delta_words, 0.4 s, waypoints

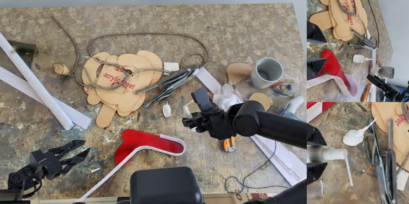R 131 1077 324, -30 89 34, 87 11 49, 32. L -268 992 190, 69 47 55, 62 0 -78, 29. Camera 1168, -1 94 35, 100 1 0

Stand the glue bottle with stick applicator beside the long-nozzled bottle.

R left 7 down 2 away 11 tipaway 13 ccw 5 tipleft 9 close 32 L right 0 tipaway 0 open 1
